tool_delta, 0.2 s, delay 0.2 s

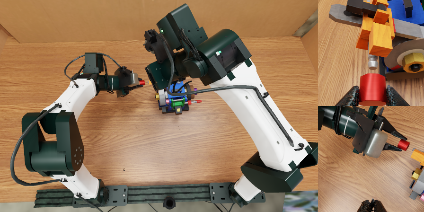R -15 448 265, -52 82 25, 75 29 60, 0. L -74 637 348, 86 45 25, 14 26 -96, 20. Camera 785, 1 93 37, 100 -1 0

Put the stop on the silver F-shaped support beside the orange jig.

R500500500500500500500 L500500506500500500480
